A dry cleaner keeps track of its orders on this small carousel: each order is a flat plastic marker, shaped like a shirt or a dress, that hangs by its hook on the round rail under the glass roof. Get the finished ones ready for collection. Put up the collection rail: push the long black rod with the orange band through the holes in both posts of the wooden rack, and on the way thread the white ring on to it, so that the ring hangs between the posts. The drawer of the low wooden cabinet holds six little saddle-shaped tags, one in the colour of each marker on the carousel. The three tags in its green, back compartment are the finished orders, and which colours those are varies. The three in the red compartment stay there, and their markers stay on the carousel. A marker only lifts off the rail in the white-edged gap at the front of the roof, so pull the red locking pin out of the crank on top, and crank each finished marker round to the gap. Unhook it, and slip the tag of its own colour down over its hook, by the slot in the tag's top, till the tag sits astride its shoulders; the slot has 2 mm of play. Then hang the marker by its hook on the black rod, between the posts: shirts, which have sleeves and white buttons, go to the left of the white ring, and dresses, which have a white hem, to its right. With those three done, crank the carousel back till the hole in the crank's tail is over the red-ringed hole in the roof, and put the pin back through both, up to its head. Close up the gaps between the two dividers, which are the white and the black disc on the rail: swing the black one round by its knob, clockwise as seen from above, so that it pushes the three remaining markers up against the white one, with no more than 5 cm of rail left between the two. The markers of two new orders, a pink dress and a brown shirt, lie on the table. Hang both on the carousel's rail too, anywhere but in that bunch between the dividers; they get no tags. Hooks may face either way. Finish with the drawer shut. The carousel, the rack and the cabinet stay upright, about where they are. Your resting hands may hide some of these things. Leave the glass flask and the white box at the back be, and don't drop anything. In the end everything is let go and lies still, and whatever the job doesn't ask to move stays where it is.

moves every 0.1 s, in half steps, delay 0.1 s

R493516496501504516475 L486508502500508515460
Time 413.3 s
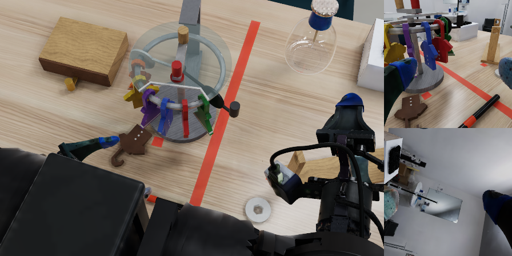C563 R549641322525506597466407514092e540623219 L476673319583484554555503416092e420634267

R484534490501506531475 L472516504498516528460
R479544487502508539485e494504500 L460520506498522534460
R479546487500508540500e499502502 L456520505498522536472
R479546487499508538500 L456520507498522536484
R482542489501508537500 L458520507498522534494
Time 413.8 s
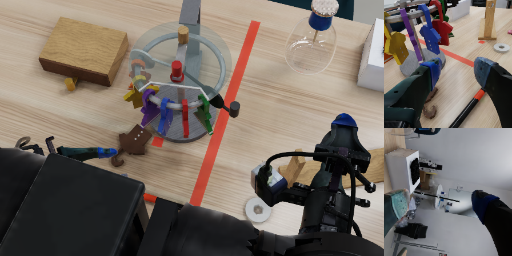C563 R546649320528511595494401513067e537625219 L470677320591505542541513410035e413630270

R479544487502508539500 L458520507498522536500
R478544488502508539500 L459518508498522536500
R478546488500508540500 L459516510500522535500
R477546486500508540500 L459518510500522535500
R477544486502508539500 L461518510500522534500
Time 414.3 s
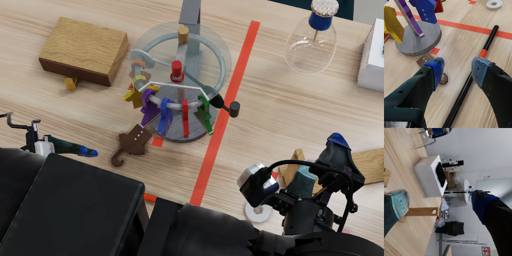C563 R542657318531518593530405509067e532627219 L460683321591534525519520404032e405624276

R475546487502506539500 L461518508498522534500
R474548485499506538500 L461518510498522536500
R476546484499506538500 L461516510500522535500
R474544485500506540500 L461516510500522534500
R476546484500508540500 L461516510500522534500e490474541
